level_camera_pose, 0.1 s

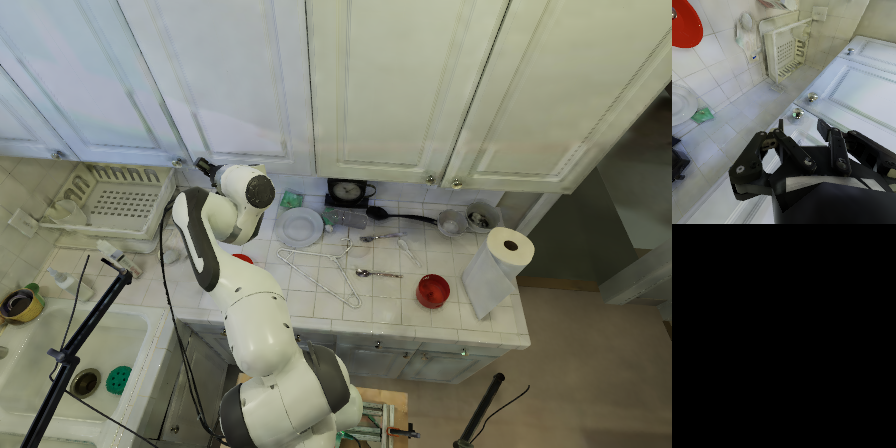R -360 741 687, -58 50 64, -62 -78 5, 58. Camera 1291, 0 82 57, 100 0 0
R410685422442550564438422505058

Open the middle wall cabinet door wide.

R409684423441549564440420505058
